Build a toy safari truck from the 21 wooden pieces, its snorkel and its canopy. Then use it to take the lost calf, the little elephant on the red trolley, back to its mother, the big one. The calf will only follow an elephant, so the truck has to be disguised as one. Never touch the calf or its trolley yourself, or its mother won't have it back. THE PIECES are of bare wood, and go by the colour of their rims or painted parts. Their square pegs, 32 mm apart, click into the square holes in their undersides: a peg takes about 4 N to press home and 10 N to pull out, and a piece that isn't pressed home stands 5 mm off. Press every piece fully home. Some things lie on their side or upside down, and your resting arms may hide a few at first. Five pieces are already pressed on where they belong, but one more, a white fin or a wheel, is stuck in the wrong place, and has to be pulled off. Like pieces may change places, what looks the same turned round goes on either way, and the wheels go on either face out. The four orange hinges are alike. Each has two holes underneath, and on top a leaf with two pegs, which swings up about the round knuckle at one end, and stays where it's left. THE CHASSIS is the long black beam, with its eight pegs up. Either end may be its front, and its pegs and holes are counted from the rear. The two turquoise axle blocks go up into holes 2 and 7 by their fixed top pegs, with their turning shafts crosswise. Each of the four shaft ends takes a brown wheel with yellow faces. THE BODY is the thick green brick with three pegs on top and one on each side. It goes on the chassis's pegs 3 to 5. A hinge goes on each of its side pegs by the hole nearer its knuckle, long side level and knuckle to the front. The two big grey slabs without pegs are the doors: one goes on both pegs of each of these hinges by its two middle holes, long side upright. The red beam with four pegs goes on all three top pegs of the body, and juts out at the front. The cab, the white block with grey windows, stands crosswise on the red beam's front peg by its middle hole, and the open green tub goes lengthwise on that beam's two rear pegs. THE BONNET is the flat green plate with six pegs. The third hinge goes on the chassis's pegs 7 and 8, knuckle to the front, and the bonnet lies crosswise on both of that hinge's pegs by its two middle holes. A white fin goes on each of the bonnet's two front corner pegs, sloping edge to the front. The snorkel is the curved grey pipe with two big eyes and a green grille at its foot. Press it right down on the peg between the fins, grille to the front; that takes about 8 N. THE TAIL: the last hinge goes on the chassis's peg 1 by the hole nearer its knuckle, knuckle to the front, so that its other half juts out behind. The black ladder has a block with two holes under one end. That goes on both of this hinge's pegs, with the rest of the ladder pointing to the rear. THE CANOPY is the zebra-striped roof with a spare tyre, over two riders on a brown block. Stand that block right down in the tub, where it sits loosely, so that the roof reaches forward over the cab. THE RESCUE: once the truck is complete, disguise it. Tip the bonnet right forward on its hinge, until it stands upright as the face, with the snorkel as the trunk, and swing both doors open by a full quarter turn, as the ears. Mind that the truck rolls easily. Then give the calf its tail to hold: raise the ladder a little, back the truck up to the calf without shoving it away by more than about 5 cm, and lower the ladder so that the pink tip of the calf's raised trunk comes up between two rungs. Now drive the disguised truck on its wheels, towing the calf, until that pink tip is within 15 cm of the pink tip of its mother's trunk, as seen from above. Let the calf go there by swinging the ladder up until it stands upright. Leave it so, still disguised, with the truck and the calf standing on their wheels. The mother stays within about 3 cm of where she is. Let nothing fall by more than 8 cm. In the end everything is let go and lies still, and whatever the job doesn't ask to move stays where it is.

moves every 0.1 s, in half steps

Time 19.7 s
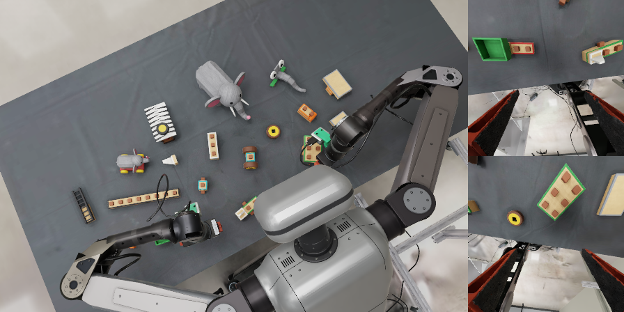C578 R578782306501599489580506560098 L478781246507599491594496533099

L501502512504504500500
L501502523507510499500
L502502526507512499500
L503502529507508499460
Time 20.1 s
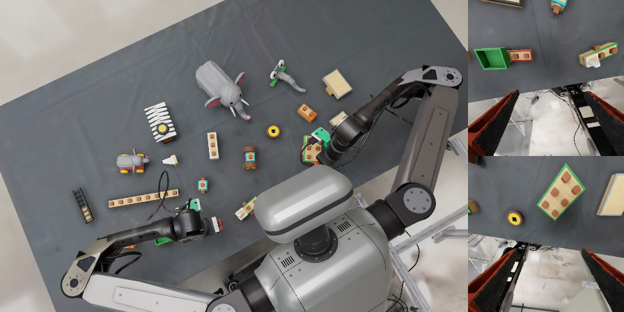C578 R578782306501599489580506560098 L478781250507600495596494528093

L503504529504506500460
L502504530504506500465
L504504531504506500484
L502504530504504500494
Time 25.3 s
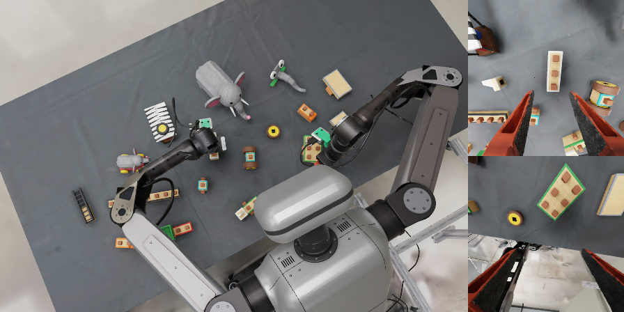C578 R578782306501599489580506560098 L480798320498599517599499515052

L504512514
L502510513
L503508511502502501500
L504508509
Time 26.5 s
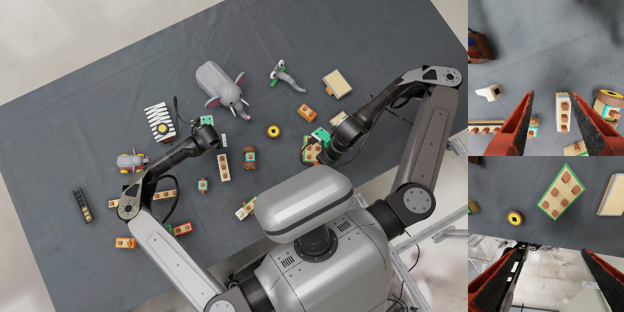C578 R578782306501599489580506560098 L480802324498599517599500514052

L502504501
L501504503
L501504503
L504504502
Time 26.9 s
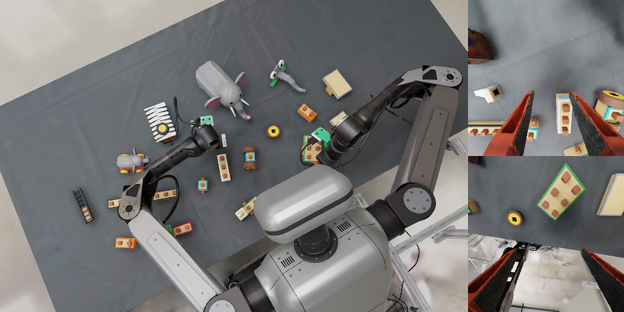C578 R578782306501599489580506560098 L480803324497599517599500514052

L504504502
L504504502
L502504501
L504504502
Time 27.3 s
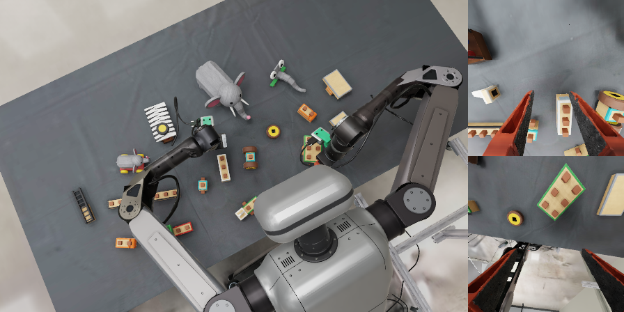C578 R578782306501599489580506560098 L480804324497599517599500514052

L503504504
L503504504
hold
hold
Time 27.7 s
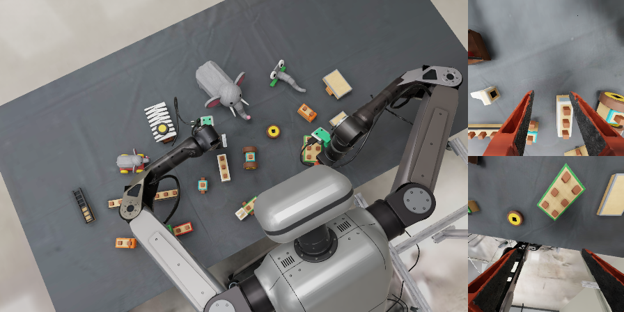C578 R578782306501599489580506560098 L480805324497599517599500514052

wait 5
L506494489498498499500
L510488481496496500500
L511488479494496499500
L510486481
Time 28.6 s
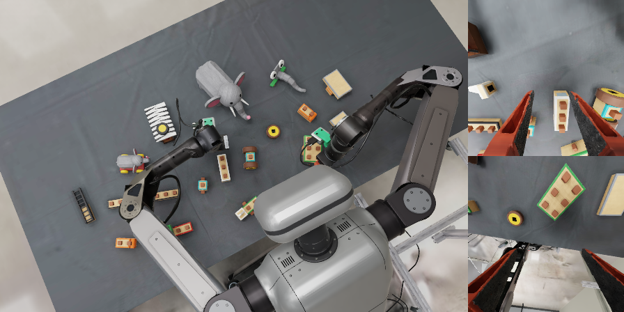C578 R578782306501599489580506560098 L482804322498599514599500516052

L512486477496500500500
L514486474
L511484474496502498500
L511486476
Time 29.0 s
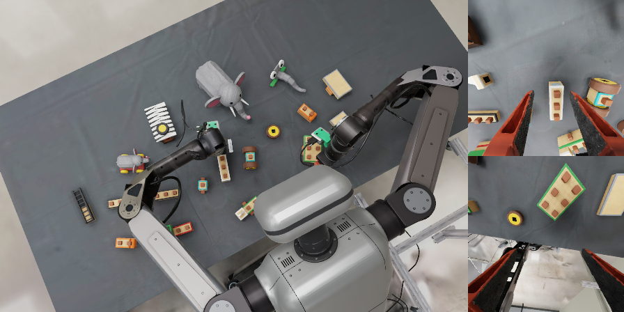C578 R578782306501599489580506560098 L486801318499599512599499515052

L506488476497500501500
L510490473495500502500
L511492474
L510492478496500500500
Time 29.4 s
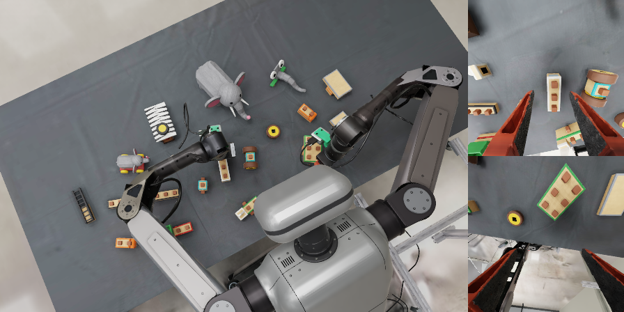C578 R578782306501599489580506560098 L487800314499599510599499515052

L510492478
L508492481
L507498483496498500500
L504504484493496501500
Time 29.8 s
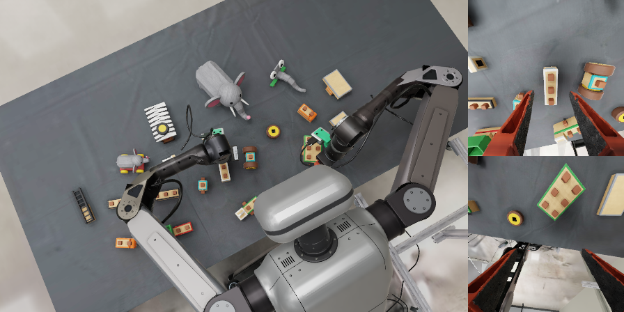C578 R578782306501599489580506560098 L490799310500600507599499515052

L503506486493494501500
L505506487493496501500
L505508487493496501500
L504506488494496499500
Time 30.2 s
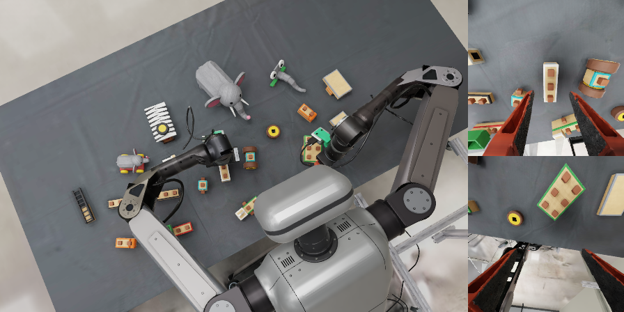C578 R578782306501599489580506560098 L491800308500600504598499518052

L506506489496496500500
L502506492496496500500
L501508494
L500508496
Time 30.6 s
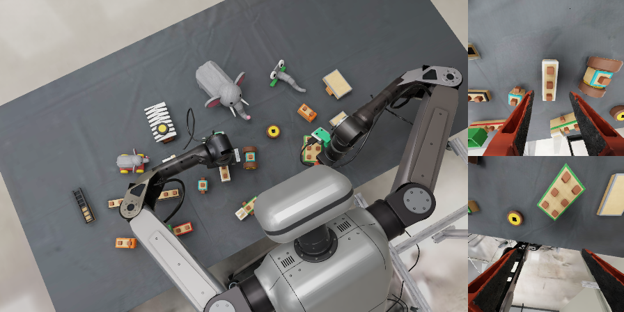C578 R578782306501599489580506560098 L491801307501600501598499520052

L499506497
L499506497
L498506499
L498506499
